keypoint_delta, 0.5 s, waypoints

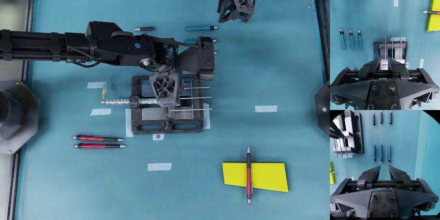R 123 683 407, -35 92 -17, -2 18 98, 26. L 9 696 223, 33 94 0, 1 -1 -100, 20. Camera 782, -4 98 22, 100 4 0

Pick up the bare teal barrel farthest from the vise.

R454539484502512536503495546 L499496496504499496503499505
